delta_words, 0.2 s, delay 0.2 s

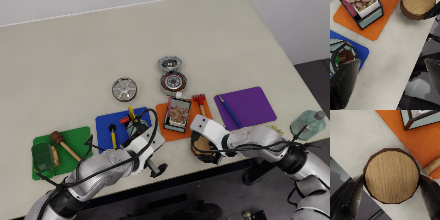R 119 667 245, -43 86 26, 49 -1 87, 74. L -29 607 203, 46 78 42, 64 4 -77, 82. Camera 712, 0 88 48, 100 0 0

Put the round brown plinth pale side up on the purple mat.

R right 49 up 17 away 39 cw 12 tipleft 1 close 42 L right 0 tipaway 0 open 1
